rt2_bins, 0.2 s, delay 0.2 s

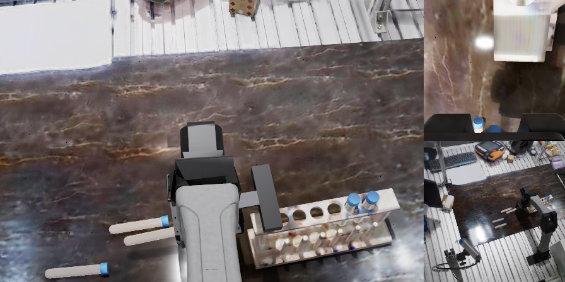R 424 28 59, 16 -3 -99, -98 -8 -16, 15. Camera 149 6 805, 50 -5 -86, -9 -100 0

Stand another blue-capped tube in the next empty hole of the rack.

0 127 115 146 108 113 142 255
